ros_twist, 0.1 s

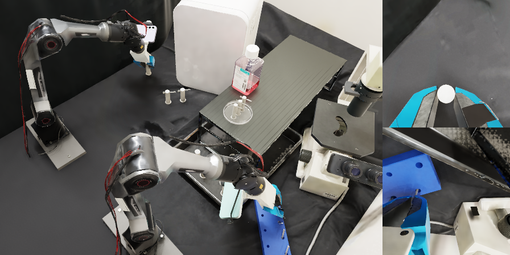R 336 -495 47, 43 -29 -85, 83 51 25, 2. L 464 279 67, 40 32 -85, 59 -81 -3, 18. Camera -108 -562 904, 44 44 -79, 71 -71 0

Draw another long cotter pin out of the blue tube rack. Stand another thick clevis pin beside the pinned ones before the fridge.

right_twist: {linear: {x: 0.000, y: 0.000, z: 0.000}, angular: {x: 0.00, y: 0.00, z: 0.00}}
right_gripper: {position: 0.000}
left_twist: {linear: {x: -0.088, y: -0.115, z: -0.001}, angular: {x: -0.01, y: 0.00, z: -0.66}}
left_gripper: {position: 0.000}
